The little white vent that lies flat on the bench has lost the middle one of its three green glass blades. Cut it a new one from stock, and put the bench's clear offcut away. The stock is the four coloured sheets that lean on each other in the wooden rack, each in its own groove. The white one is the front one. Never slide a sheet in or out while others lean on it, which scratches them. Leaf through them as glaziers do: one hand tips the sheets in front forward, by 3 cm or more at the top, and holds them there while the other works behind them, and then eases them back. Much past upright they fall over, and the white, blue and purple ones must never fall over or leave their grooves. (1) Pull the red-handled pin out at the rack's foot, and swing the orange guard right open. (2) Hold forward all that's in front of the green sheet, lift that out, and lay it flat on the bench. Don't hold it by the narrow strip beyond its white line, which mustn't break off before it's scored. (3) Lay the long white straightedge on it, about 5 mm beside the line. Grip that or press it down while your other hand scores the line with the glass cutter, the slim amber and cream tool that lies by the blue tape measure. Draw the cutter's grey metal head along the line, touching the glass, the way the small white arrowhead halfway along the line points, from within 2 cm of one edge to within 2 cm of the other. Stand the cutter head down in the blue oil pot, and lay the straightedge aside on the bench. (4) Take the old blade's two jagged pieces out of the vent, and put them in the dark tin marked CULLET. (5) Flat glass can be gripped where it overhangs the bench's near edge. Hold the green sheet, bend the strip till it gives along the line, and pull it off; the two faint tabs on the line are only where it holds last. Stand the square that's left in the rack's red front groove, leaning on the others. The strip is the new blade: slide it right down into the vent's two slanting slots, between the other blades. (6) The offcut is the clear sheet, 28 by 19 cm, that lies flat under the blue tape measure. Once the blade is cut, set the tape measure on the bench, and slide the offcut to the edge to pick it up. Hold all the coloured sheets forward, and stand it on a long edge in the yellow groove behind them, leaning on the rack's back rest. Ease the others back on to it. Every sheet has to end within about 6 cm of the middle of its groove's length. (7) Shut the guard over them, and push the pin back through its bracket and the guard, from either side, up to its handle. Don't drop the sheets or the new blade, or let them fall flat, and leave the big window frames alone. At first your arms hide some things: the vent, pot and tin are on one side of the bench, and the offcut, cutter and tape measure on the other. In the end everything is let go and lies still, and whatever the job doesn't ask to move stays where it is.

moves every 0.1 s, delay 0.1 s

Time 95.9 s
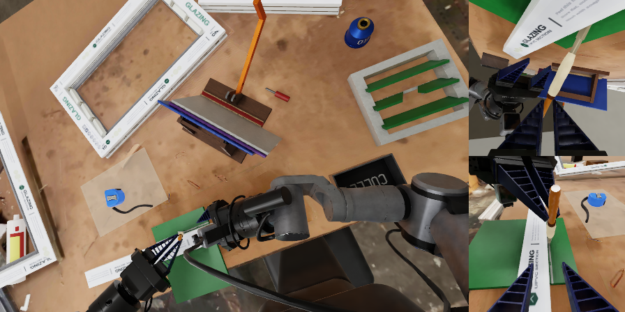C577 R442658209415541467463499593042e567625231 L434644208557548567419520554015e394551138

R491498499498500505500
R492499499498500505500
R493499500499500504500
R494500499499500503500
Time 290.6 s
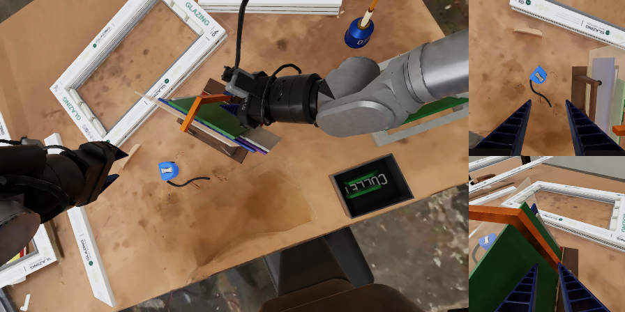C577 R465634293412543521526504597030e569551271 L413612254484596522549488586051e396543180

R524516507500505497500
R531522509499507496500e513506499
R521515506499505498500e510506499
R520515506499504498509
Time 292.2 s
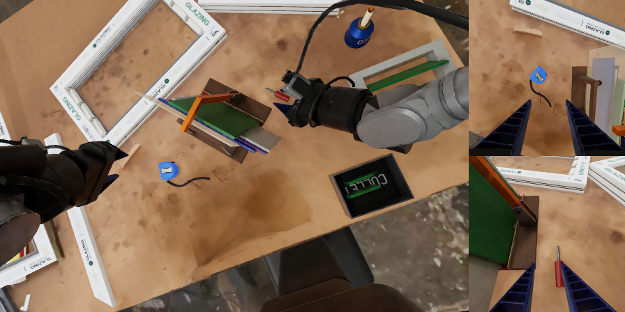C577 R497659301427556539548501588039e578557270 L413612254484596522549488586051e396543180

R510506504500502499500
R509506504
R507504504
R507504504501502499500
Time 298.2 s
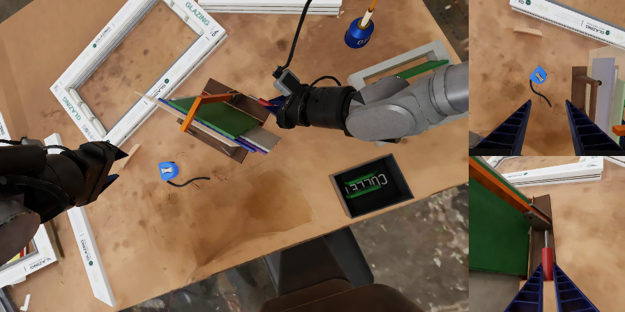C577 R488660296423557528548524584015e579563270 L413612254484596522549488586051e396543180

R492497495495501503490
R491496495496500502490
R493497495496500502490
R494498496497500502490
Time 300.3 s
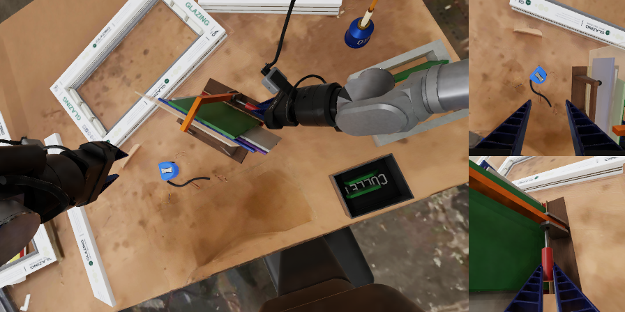C577 R480658293419555520546537580015e581568269 L413612254484596522549488586051e396543180

R494499504
R494499504
R493499503
R493500503
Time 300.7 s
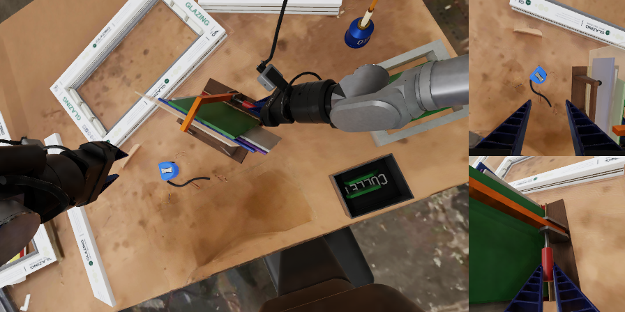C577 R478658295420556520546537580015e579569269 L413612254484596522549488586051e396543180

R494500503
R494500502
R494500502
R494500503
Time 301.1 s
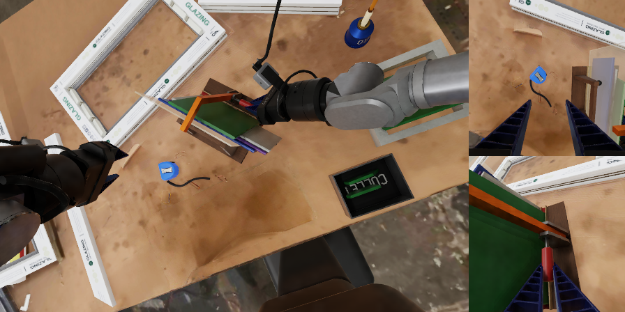C577 R476658296420556521546537580015e577570270 L413612254484596522549488586051e396543180

R494500503
R494500503
R494500503
R493500503
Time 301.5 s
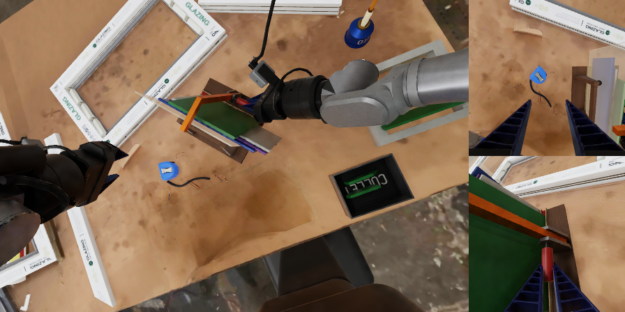C577 R474658297420556520546537580015e576571270 L413612254484596522549488586051e396543180

R493500503
R494500503
R496500501
R498500500
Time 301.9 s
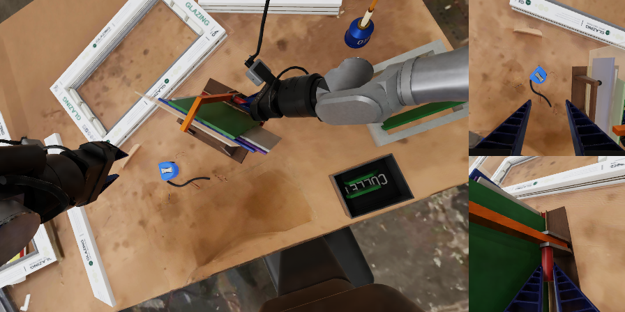C577 R472658298420556520546537580016e575572270 L413612254484596522549488586051e396543180

R500500500
hold
hold
hold
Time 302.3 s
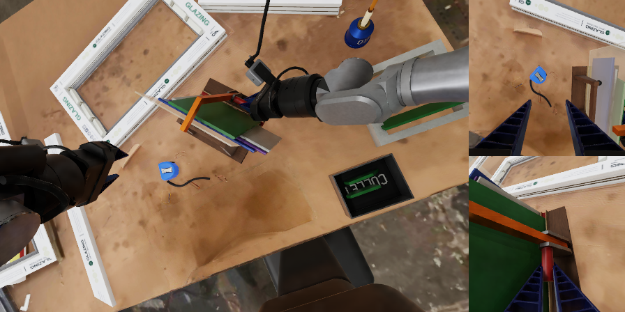C577 R472658298419556520546537580016e575572270 L413612254484596522549488586051e396543180

hold
R500500500500500500527
R500500500500500500527
R500500500500500500521
hold
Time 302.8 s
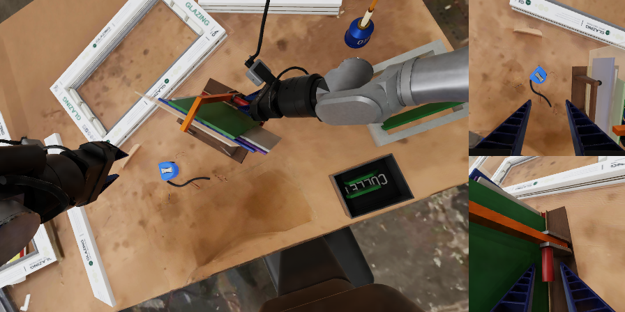C577 R472658298419556520546537580039e575572270 L413612254484596522549488586051e396543180

hold
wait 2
R511492497
R523484494
R531476492
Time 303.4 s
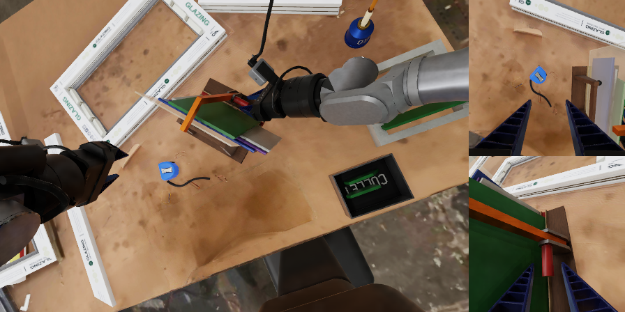C577 R475656298420556520546538580041e578570269 L413612254484596522549488586051e396543180

R532472490
R535468490
R535464490
R521479493
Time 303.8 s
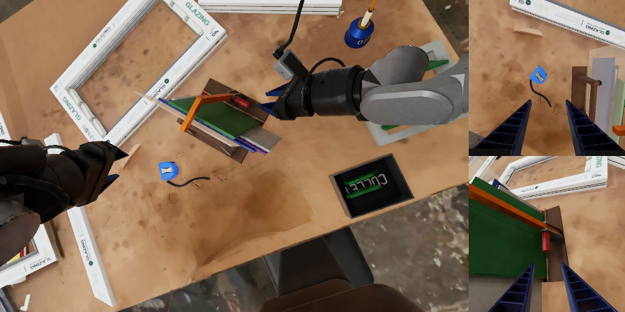C577 R490644295420556521547537580041e592562264 L413612254484596522549488586051e396543180

R504493496
R499500497
hold
hold
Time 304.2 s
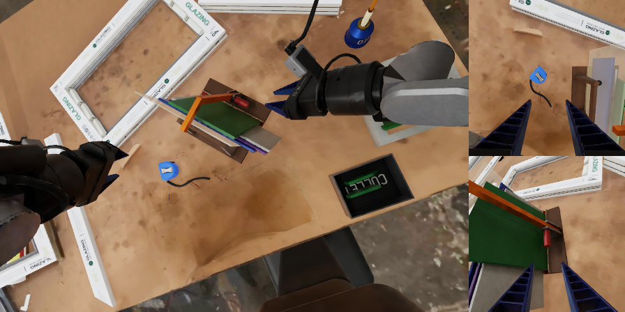C577 R493641294420556521546537580041e599560260 L413612254484596522549488586051e396543180

hold
hold
hold
hold
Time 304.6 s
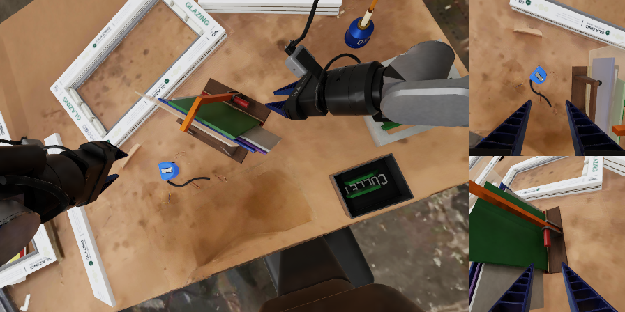C577 R493641294420556520546537580041e599560260 L413612254484596522549488586051e396543180

hold
hold
hold
hold
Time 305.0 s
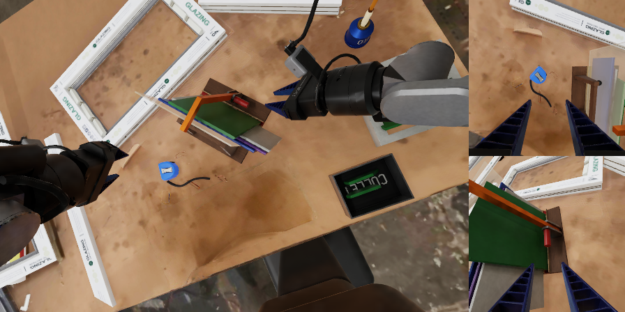C577 R493641294420556520546537580041e599560260 L413612254484596522549488586051e396543180

hold
hold
hold
hold
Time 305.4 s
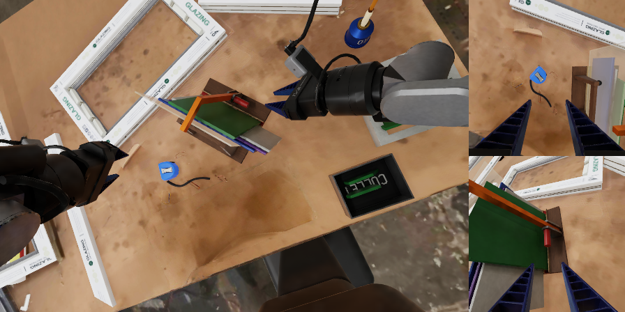C577 R493641294419556520546537580041e599560260 L413612254484596522549488586051e396543180

done
